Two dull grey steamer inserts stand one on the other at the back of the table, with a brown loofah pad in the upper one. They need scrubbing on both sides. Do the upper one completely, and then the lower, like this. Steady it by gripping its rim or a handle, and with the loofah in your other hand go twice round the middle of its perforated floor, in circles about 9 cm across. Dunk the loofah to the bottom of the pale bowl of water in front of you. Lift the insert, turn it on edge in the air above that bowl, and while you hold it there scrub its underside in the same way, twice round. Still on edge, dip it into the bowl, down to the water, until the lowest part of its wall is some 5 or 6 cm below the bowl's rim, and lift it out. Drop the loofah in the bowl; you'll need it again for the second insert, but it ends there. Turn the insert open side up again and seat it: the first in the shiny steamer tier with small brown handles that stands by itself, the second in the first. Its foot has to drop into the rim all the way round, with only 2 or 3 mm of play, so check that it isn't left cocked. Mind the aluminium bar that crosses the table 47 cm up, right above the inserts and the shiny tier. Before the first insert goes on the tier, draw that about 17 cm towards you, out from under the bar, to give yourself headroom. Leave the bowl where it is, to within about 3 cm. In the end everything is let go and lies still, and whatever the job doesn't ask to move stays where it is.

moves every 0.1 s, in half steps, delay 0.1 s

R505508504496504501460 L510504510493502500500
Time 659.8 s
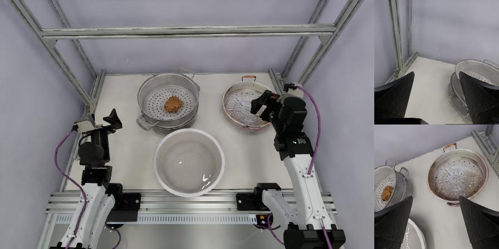C559 R573663369501530595594533488084 L415664363481476595597480515084

R513518508493506500460 L520506520486506501500
R524534515486512501467 L538508537475510504500
R533544518480516503494 L552498546468514504500
R543552520475522504500 L561482552468514507500
R548554521474524502500 L564482552465514506500
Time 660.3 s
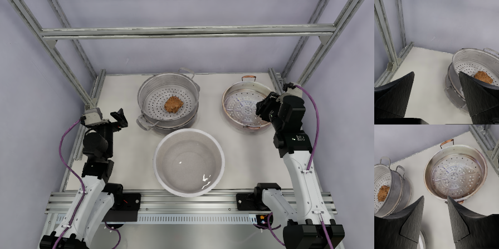C559 R575668370504537593593532484041 L422670369488491599598483511084

R550548520476526501500 L564492552463512508500
R550536520480526500500 L564500552462510509500
R541512514490522500500 L546498535472506506500
R540510517490520500500 L547502532472506506500
R543512518487522500500 L550494533474506505500
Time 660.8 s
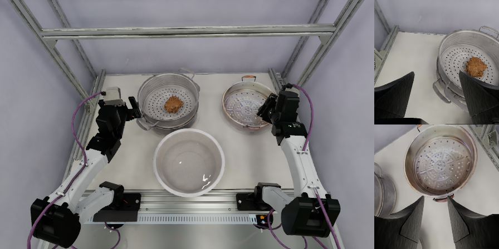C559 R581683374513554583590528467041 L435674380497519598599491505084

R540506520490520500500 L545486534480506500500
R542514519487522500500 L553494538476506501500
R543518518487522500500 L556502535472506503500
R542512516489520498500 L555492534477506502500
R543518518489522498500 L562496536476508501500
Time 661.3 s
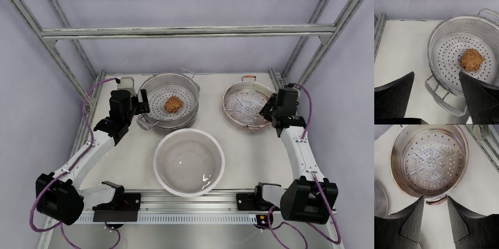C559 R588691376520565574586524455041 L447678388502539592600496499084

R545520516486522498500 L560504533471506502500
R542514516489520498500 L556498531476506501500
R546518518486522498500 L566502531474508502500
R548522517486522498500 L568510527470510503500
R545518516488522497500 L562504526473510500500
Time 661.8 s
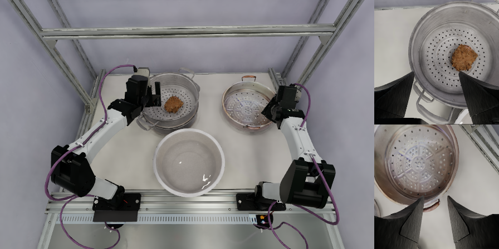C559 R593698378526573563581519445041 L457682395504556583600499495084

R544522515488522497500 L564508525473510500500
R541518512488520497500 L555512516476508501500
R540512513489518496500 L554506515477508500500
R537508512491518494500 L548502511480508500500
R529500508494514495500 L534496505486506498500
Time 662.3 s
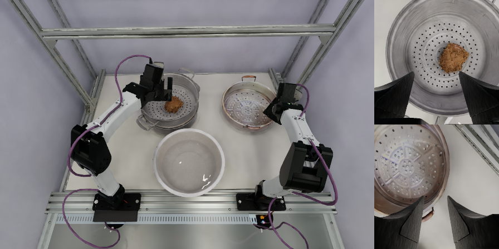C559 R598706380530579554576514437041 L468687401507569572599501490084

R528498507496514495500 L528492501489504498500
R528496507496512495500 L526490501493504498500
R528496507496512495500 L529488506493504498500
R526496508496512495500 L529488506495504496500
R523494508496510495500 L526488505495502496500
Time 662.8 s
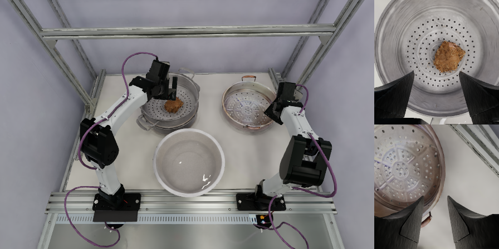C559 R600709381532581549574511434041 L471690402507575566599501487084

R525494506496512495500 L525488506495502496500
R525494506496512495500 L525486506496502498500
R522492506499510496500 L521484504
R521490504499508496500 L516484501
R518486504501508494500 L512482499
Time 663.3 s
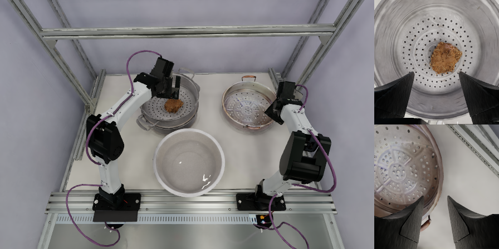C559 R601710381533582547573510432041 L473691403507577563599502487084

R518486504501508494500 L511478502504502495500
R516486505501506494500 L512476503504502495500
R516486505501506494500 L512476503504500495500
R514486505500506497500 L511478504504500495500
R510492503 L507486502
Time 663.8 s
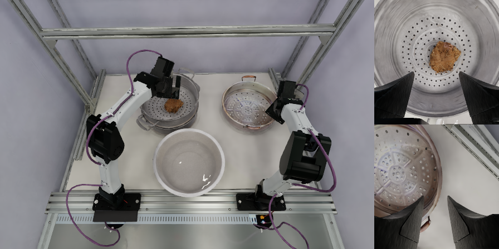C559 R602709382535581547572509431041 L474689403508577563599501486084

R504498499
R500502497
R499502496
R499502498
hold
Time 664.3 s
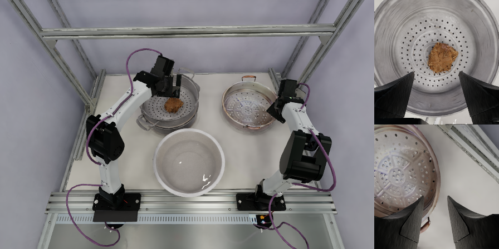C559 R603708382536581546571508430041 L475688403509577564599500486084

hold
R504520505 L500502500501506502500
R509538508 L503502500501510502500
R515562516 L504502499501520502500
R516574518 L504502499501526502500
R512572516 L504502502502526503500
R509558518503494500500 L504502502504530502500
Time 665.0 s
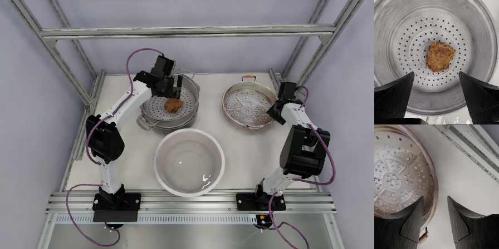C559 R606716383537582543569507428041 L477689402514577562598499479084

R506544521504492499500 L501500504504530502500
R504536519504492499500 L498500504506530501500
R501536514503492500500 L495498506506526501500
R499534508503492500500 L495498506506524501500
R498532507501490502500 L496496505506522501500
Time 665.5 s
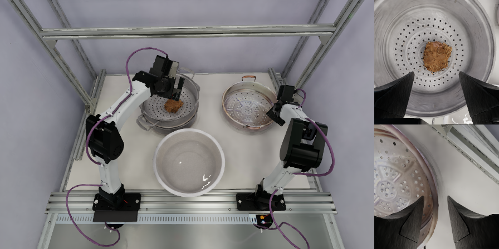C559 R609722386538582544568508427041 L478689402523578558594499465084

R496530505501490502500 L496494505507522500500
R496530505501490502500 L496494505507524500500
R495528504500492500500 L496494505507522500500
R493524500500492500500 L496496505506522501500
R492520499498492501500 L496496505506524501500
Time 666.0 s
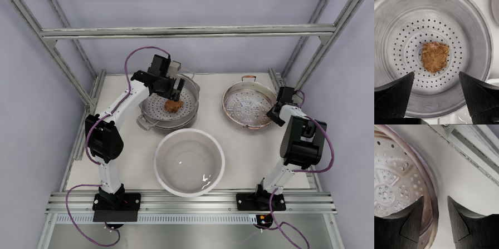C559 R610726388537581545568509428041 L479689402530578555589499453084

R492516496498492501500 L496496505506520501500
R492514496498492501500 L494496505506514501500
R492514496498492501500 L492496506506508501500
R492514496498492501500 L492496506504506499500
R492512496498492501500 L492496506504504499500
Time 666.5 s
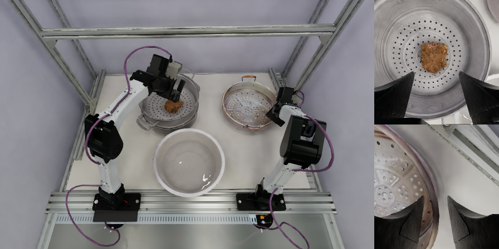C559 R609727388537581545569509428041 L480689402534578553585499447084

R493510498 L492496506504504499500
R496504498 L492496506
L495498504
hold
L500494500
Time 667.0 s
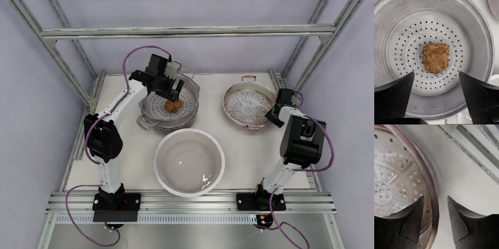C559 R609728387535582546571508430041 L478690403534577553584500446084

L500490500
L500488500
L500490500
L499490498
L499490498
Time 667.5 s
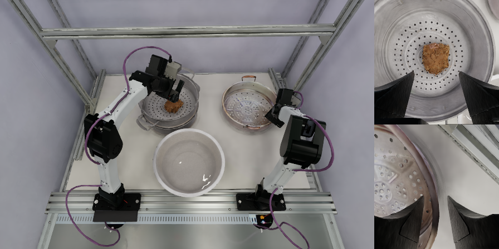C559 R609728387535582546571508430041 L479690403535577553584500446084

L499492498
hold
hold
hold
hold
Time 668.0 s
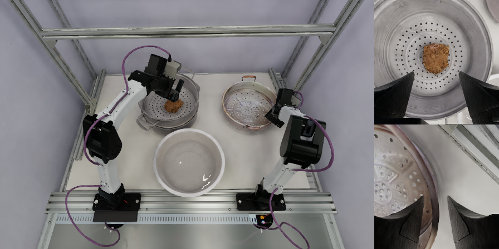C559 R609728387535582546571508430041 L479689403535576554584500446084

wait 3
L504520505
L506538511
L512564523503500498500
L518584534506500498500
L518572534506500498500
L519564536508500497500
L518564534506500498500
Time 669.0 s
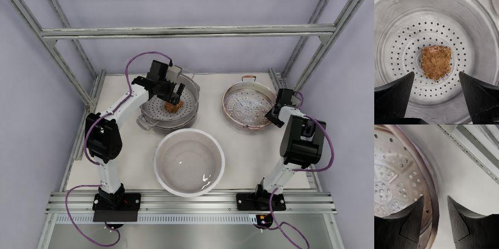C559 R609728387535582546571508430041 L480696405536575556584500446084

L511576522
L508580514
L506576508494500502500
L505566506494500502500
L505558506494500502500
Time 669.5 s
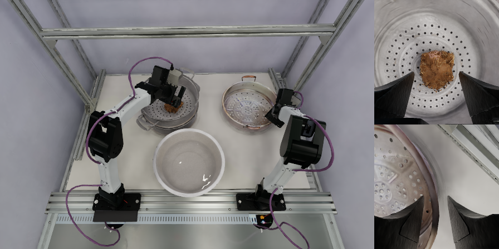C559 R609728387535582546571508430041 L481703407537573558584501446084

L503558500492500503500
L503560500492500503500
L502562499492500503500
L500562497491500504500
L502556499492500503500
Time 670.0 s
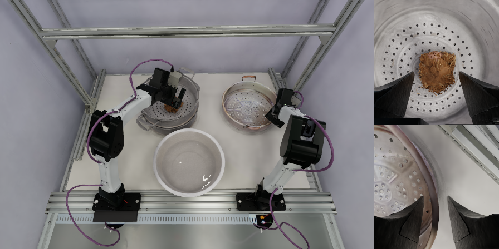C559 R609728387535582546571508430041 L481707407537573558584501446084

L502548499492500503500
L502546499492500503500
L502542499492500503500
L502542499492500503500
L502542499492500503500
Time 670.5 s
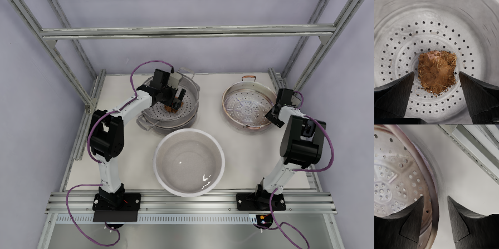C559 R609728387535582546571508430041 L481708407537573557584500446084

L502540499492500503500
L500528497
L502510499
L503496500
L503492500
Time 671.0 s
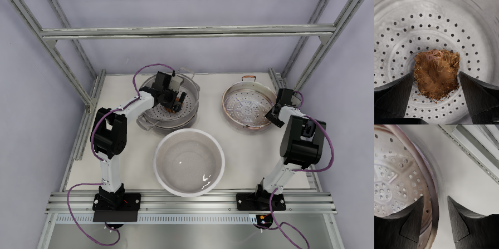C559 R609728387535582546571508430041 L480714407535576554584500446084

L503492500
L503492500
L503492500
L503492500
L503492500
L501492502
L503494500
L501494502
L501494502
L501494502
L501494502
L501494502
L501494502
L501494502
R500500503500500500460 L501494502503500500460
R498500501500500500460 L501494502503500500460
R500500503500500500474 L501494502503500500460
R498500504500498500493 L498494501503500500460
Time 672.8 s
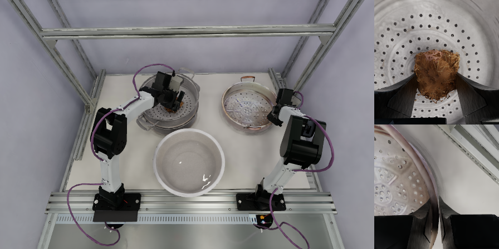C559 R609728387536582545571508430008 L480714407535576554584500446065

R498500504500498500493 L497494502503500500460
R498500504500498500493 L498494501502500499460
L498494501
L500494500
L500494500
L502496499
R499500486 L499482498
R499500468 L497468500
R500502440 L481466502
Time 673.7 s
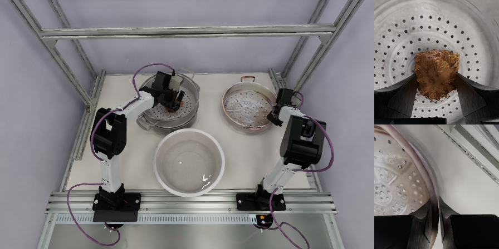C559 R609728387536582545571508430008 L481713407536576555584500446065

R500502413 L466464505499498498490
R500502430 L466474505
R500502430 L453484508496498498490
R499500431 L450494507495500496490
R496500438 L458500504493502498490
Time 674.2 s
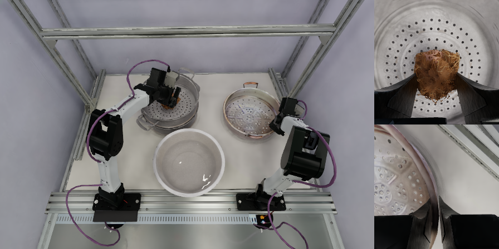C559 R609728373537582545569508428008 L475708409536574557585498448065

R498500427 L452504503493500498490
R496500428501494502493 L450508500493502498490
R496500438503494500493 L459510496492502499490
R495500439501494502493 L458512494492502499490
R494502449501492502493 L463516490490502500490
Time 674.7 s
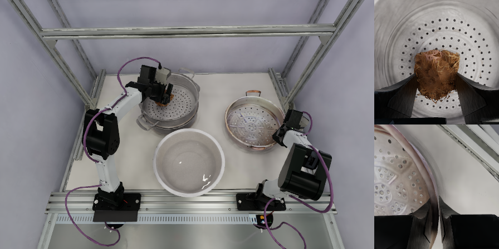C559 R609728358537582544568508427008 L467706412537572558587496450065

R494500452501492502493 L468520487490504500490
R495500456503492500493 L468522487490504500490
R494500475503492500493 L475520484491504502490
R494500482503492500493 L484522482491504502490
R495500486501492502493 L491520482491504502490
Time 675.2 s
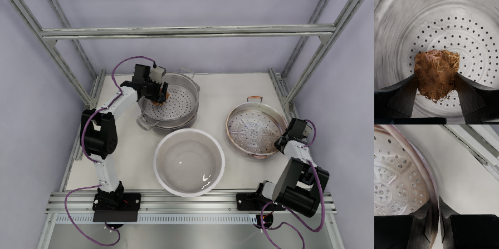C559 R610728350538582544568507427008 L463706413538572558587495450065

R495502484501492502493 L492520483491504502490
R494500482501492502493 L492520483491504502490
R494502482503492500493 L492520483491502502490
R492502483503492500493 L491520484491502502490
R494502485501494502493 L493516488492500503490
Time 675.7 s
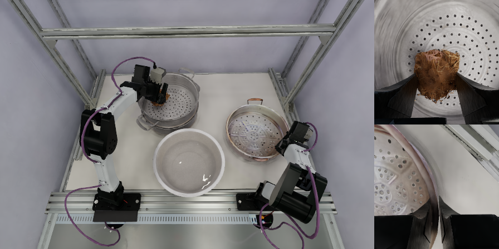C559 R610728346537582544569507428008 L463708412538573556586494449065

R495502494501492502493 L495508494
R496502498501492502493 L498504497
R496502501503494500493
R494502502503494500493
R494502502503494500493
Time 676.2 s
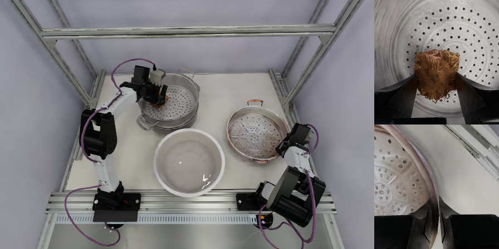C559 R610727344537582544569507428008 L462709410538575555586493449065

R495502504501494502493
R495502504
R496502505
R496502505
R498502504
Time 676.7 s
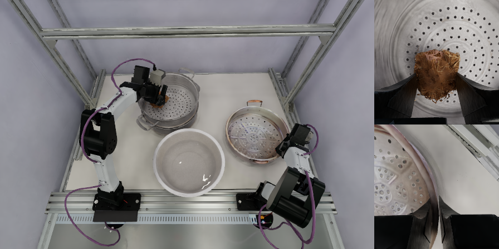C559 R609727344537582544570507429008 L462709410538575555586493449065

R498502504
hold
hold
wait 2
R501500502503500500533
R501500502502500499533
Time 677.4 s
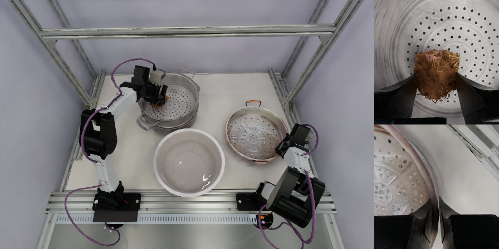C559 R609728345535582545571508430011 L462709411537575555586494450065

R501500502500502500529
R502504493
R502504489
R503504490
R501504492
R501504492
R501504492
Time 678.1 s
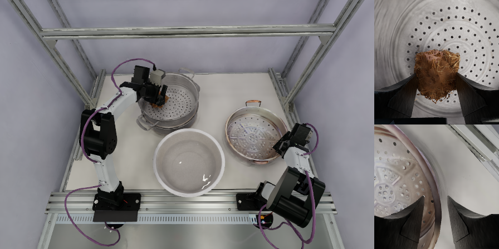C559 R609727346535581548572510431040 L462709411537575555586494450065

R494484485
R488460481
R480420473
R477382472
R463356480506498498500
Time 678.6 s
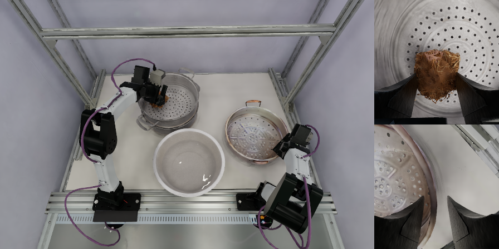C559 R607720342536582545571508430040 L462709411537575555586494450065

R444356482501496502500
R417380499496490508500
R402400516493488510500
R404430525492488509500
R417450529493494508500
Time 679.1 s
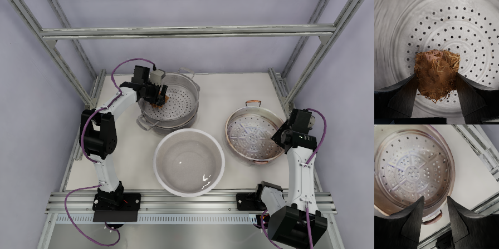C559 R595697345531579552578510438040 L462709411537575555586494450065

R431460531495498506500
R455470524
R454462532504502502500
R449460538506500501500
R433458547506496501500
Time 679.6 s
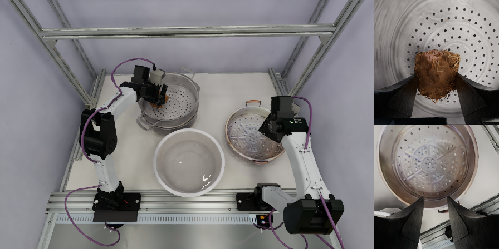C559 R581691352525583550582509444040 L462708411537575555586494450065

R448464541506498501500
R450468540506500501500
R447468540506500501500
R432464549508496501500
R444468542507496502500
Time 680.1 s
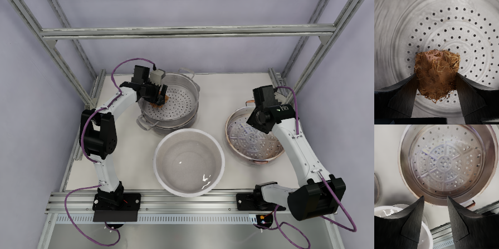C559 R569688359522583551585510448040 L462708411537575555586494450065

R446472538508498501500
R444470542508498501500
R429468548507496500500
R440472540507496500500
R444476539507498500500
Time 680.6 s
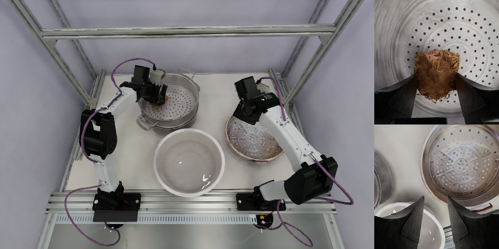C559 R556685367518582554588511454040 L462708411537575555586494450065

R443478537507498500500
R428472547508496501500
R440476540508496501500
R440480537508496501500
R440480537508498501500
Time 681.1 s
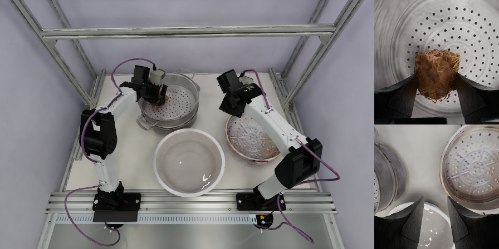C559 R544684375515582556591511459040 L462708411537575555586494450065

R425476546510496500500
R438480537508496501500
R441486534507496500500
R439486535507496500500
R424480545510494500500
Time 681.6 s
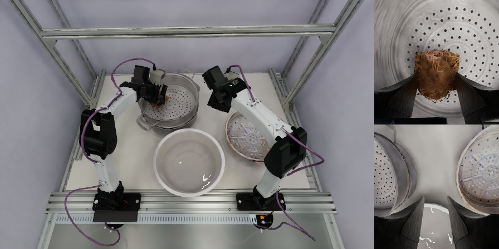C559 R532684381513581558592512464040 L462708411537575555586494450065

R436486535508496501500
R440494530507496500500
R446496528508496501500
R441490534511496502500
R443494530511496502500
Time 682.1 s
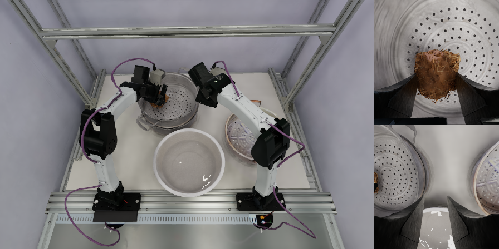C559 R519685388510579560594512469040 L462708411537575555586494450065

R453490528511498502500
R465492524510500503500
R473492520511500504500
R477496520511500504500
R476496518511500504500
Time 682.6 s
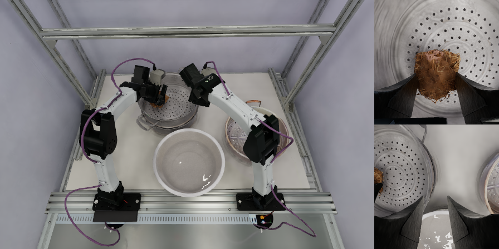C559 R513688391509579561595512471040 L462708411537575555586494450065

R478502517510500503500
R480510513507500500500
R480514513
R483512510
R487510510
